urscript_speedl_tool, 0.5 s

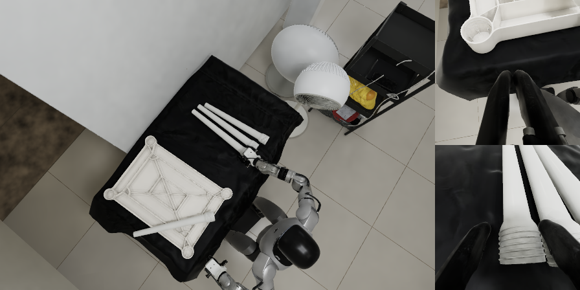R 138 1416 313, -57 57 60, 67 -10 73, 60. L -45 1392 -228, -53 69 50, 71 3 71, 0. Camera 1455, 0 97 24, 100 0 0

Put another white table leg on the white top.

speedl(in_tool([-0.017, -0.008, 0.009, 0.00, -0.02, -0.01]), a=5) # right
rq_move(186) # right
speedl(in_tool([0.000, 0.000, 0.000, 0.00, 0.00, 0.00]), a=5) # left
rq_move(255) # left
